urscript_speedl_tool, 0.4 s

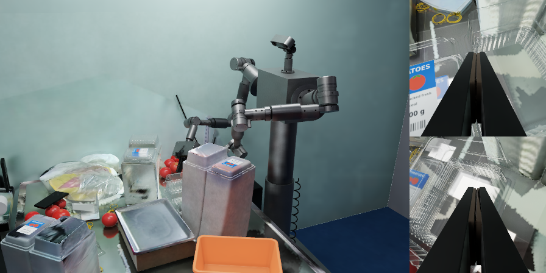R -136 852 1811, -29 72 -63, -72 26 64, 0. L -87 859 1704, -77 63 -14, -13 6 99, 0. Camera 969, 0 34 94, 100 0 0

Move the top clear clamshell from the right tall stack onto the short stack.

speedl(in_tool([-0.053, 0.022, 0.060, 0.00, -0.01, 0.00]), a=5) # right
rq_move(255) # right
speedl(in_tool([-0.061, 0.005, 0.050, 0.00, 0.00, 0.00]), a=5) # left
rq_move(255) # left
